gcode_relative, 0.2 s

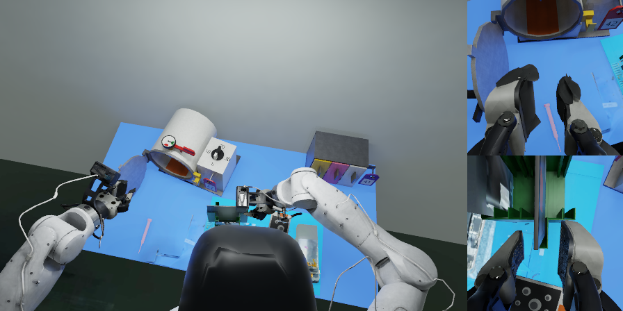R 423 -30 158, -1 65 -76, 100 4 1, 30. L 411 320 301, 75 -34 -57, -42 -91 -1, 15. Camera 64 4 1167, 48 2 -87, 5 -100 1

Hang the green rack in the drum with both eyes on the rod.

T1 G91 G1 X-0.3 Y-1.3 Z-14.2 A0.0 B0.0 C0.0 S30.5
T2 G91 G1 X0.0 Y0.0 Z0.0 A0.0 B0.0 C0.0 S15.9
